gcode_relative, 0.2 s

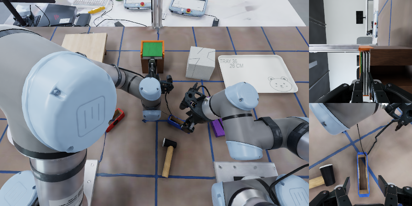R 282 -121 87, 19 32 -93, 87 -49 0, 60. L 591 25 122, 100 1 0, 0 0 -100, 8. Camera 4 -2 725, 49 2 -87, 2 -100 -1

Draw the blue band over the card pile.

T1 G91 G1 X1.5 Y1.5 Z-10.0 A0.0 B0.0 C0.0 S59.6
T2 G91 G1 X0.0 Y0.0 Z0.0 A0.0 B0.0 C0.0 S7.8
